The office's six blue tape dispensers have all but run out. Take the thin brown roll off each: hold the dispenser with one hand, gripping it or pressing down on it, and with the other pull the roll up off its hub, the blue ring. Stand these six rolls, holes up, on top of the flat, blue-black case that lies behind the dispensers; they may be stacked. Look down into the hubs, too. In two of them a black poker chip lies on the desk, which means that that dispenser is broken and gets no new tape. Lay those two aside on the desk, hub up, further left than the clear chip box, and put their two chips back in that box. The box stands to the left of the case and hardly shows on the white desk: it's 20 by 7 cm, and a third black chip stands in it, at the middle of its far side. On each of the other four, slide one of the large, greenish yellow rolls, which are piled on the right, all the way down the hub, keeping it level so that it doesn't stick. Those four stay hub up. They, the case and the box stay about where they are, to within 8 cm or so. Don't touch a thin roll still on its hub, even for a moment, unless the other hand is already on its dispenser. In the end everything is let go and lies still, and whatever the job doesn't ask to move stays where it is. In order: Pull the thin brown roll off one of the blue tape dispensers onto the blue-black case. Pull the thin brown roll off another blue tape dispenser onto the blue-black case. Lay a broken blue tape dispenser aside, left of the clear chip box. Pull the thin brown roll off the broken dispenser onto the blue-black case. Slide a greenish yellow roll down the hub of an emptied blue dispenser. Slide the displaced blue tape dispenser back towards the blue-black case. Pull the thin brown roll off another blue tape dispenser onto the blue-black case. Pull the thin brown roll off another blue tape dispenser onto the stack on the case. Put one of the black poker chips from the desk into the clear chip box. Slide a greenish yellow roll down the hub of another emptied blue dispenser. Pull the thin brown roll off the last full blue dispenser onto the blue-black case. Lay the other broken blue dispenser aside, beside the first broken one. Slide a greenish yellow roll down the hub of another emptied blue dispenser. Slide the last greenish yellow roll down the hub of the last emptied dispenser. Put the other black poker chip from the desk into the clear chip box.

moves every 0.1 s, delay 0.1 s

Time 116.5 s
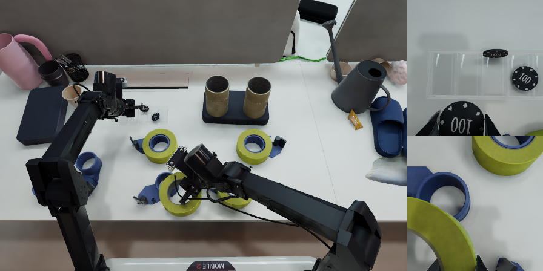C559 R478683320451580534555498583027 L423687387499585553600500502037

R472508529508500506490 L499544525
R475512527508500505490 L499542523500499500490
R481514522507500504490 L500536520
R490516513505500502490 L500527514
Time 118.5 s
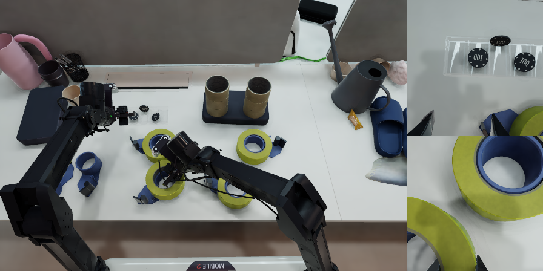C559 R465696335451581531555501583027 L419676372497580560600500505048

R502507498 L499498496
R502506498
R501504498
R501502499
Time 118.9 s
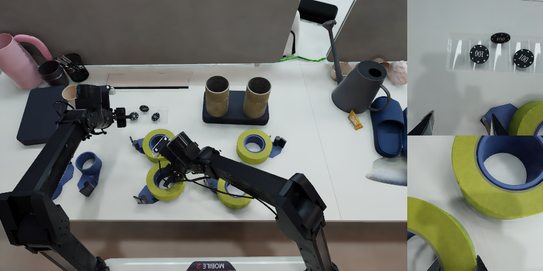C559 R466698335452582531555501583027 L419675371498580561600499505048

hold
hold
hold
hold
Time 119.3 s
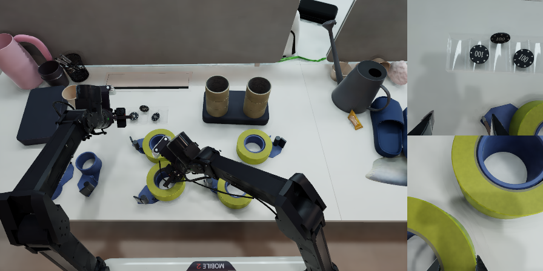C559 R466698335452582531555502583027 L419676371498579561600500504048

R500501499499500500516
R500501499500500500516
R501501500500500500512
R503502501
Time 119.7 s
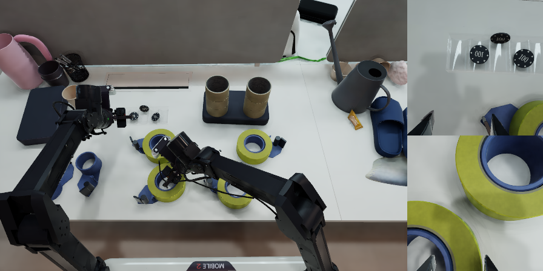C559 R465697334450581530555503583041 L419676371498579561600500504048

R503502501
R503502500
R503502500
R505493499
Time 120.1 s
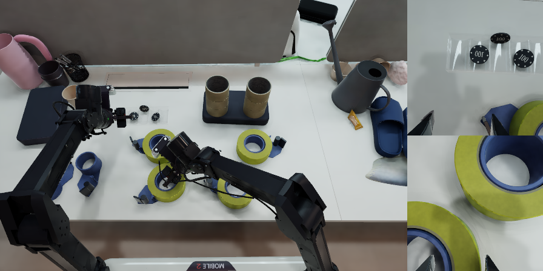C559 R465698334451582530555503583041 L419676371498579561600500504048

R506483497
R508469490
R509460483
R509459477
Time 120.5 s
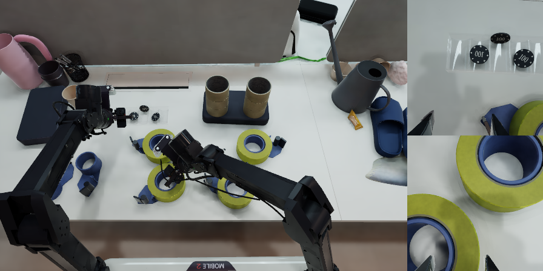C559 R469689331451582530555502583041 L419676371498579561600500504048

R507463473
R507474478
R506482484
R504492492
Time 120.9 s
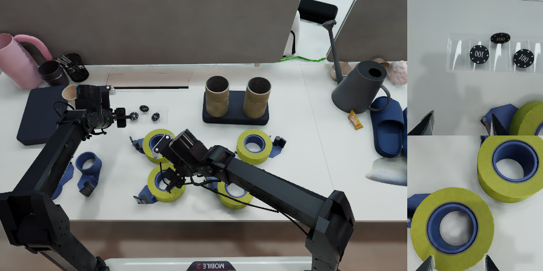C559 R471677323450582530555502584041 L419676371498579561600500504048

R501497497
hold
hold
hold
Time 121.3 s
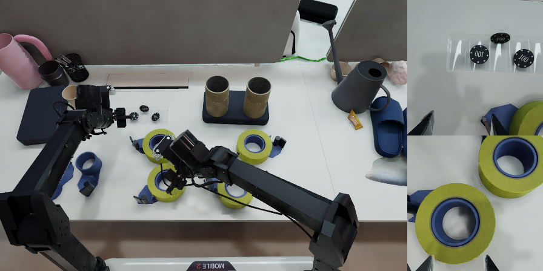C559 R472676322451582530555502584041 L419676371498579561600500504048

hold
hold
hold
hold
hold
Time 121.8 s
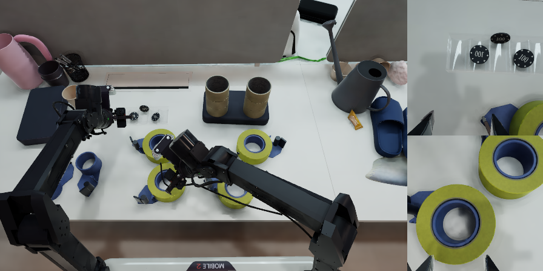C559 R471676322451582530555503583041 L419676371498579561600500504048

hold
hold
hold
hold
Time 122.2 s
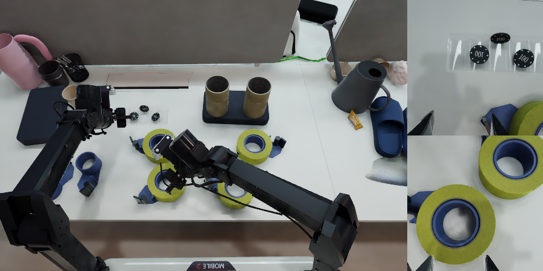C559 R471676322451582530555503583041 L419676371498579561600500504048

hold
hold
hold
hold
